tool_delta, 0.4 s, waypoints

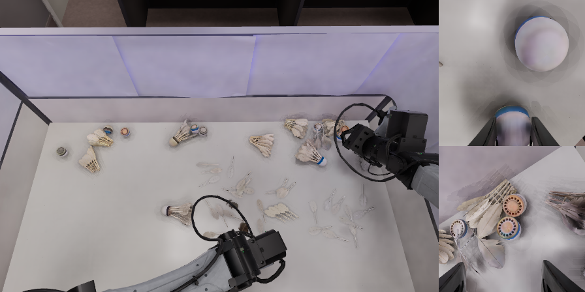R 367 684 342, -9 77 63, 85 39 -36, 57. L 21 742 19, -4 100 -3, 37 -1 -93, 25. Camera 763, 0 90 43, 100 0 0

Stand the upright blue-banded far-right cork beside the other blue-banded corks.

R495497519493504501501 L504501509500501499494
